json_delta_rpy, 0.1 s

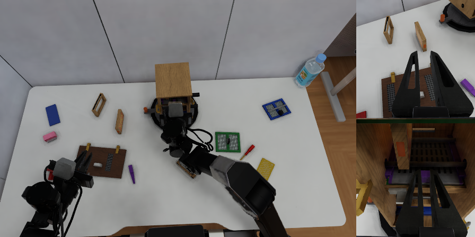R 474 -14 148, 98 3 -18, 3 -100 0, 12. L 289 257 178, 91 -29 -29, -34 -94 -11, 17. Camera 72 -12 879, 42 -1 -91, -5 -100 -1

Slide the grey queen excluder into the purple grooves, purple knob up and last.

{"right": {"position": {"x": 1.3, "y": -0.2, "z": 0.0}, "grip": 0.00}, "left": {"grip": 0.18}}
